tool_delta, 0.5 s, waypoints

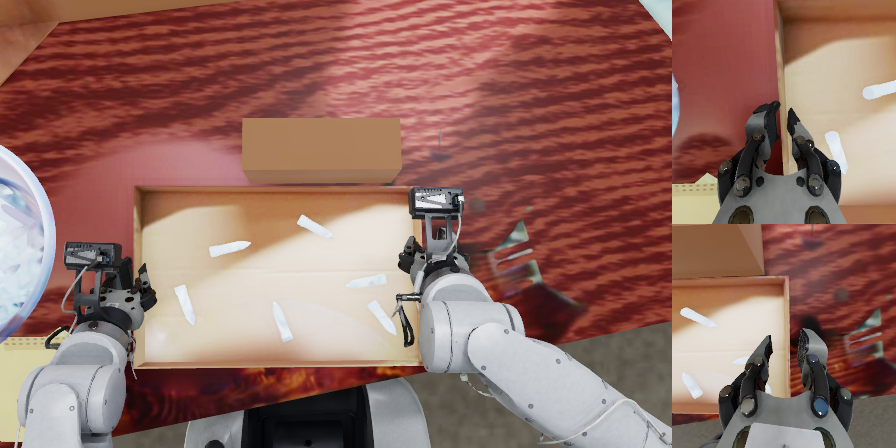R 176 769 64, 0 87 50, 100 0 0, 36. L -278 828 20, 1 77 64, 100 0 -1, 9. Camera 850, 5 99 12, 100 -5 0

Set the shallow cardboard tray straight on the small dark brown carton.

R474498549501500500500 L500500500500500500491
